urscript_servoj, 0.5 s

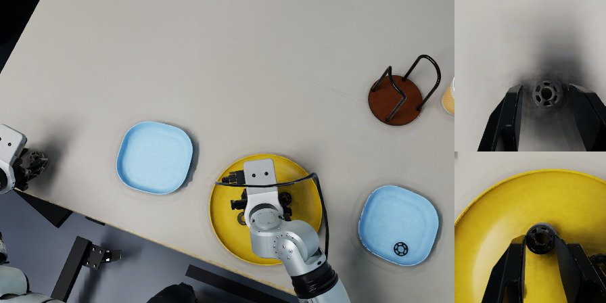R joints -51 -14 37 5 77 67 -50, 316 39 33, 51 32 -80, 53 -85 0, 23. L joints -3 63 13 44 -28 17 -51, 212 439 17, 65 -5 -76, -6 -100 2, 40. Camera 89 -7 1017, 27 12 -96, 41 -91 0
servoj([-0.8941, -0.2419, 0.6449, 0.0823, 1.3427, 1.1625, -0.8781]) # right
rq_move(182) # right
servoj([-0.0555, 1.0979, 0.2350, 0.7685, -0.4865, 0.2947, -0.8870]) # left
rq_move(132) # left

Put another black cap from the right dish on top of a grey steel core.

servoj([-0.9023, -0.2458, 0.6470, 0.0884, 1.3377, 1.1596, -0.8688]) # right
rq_move(213) # right
servoj([-0.0612, 1.0861, 0.2242, 0.7769, -0.4761, 0.2891, -0.8805]) # left
rq_move(130) # left
